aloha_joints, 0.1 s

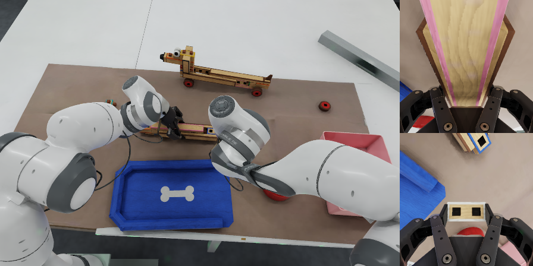R joints 15 2 21 -124 -20 125 0, 460 -116 114, 17 -20 -96, 75 -61 26, 63. L joints -33 22 8 -113 -48 136 -78, 568 86 24, -1 -50 -86, 100 -1 0, 64. Camera 0 -1 975, 51 1 -86, 6 -100 2
[-0.580, 0.388, 0.132, -1.971, -0.833, 2.381, -1.354, 0.73, 0.263, 0.041, 0.374, -2.167, -0.352, 2.187, -0.004, 0.72]

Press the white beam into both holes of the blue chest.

[-0.581, 0.393, 0.132, -1.971, -0.833, 2.385, -1.353, 0.27, 0.269, 0.162, 0.367, -2.035, -0.344, 2.179, 0.198, 0.27]
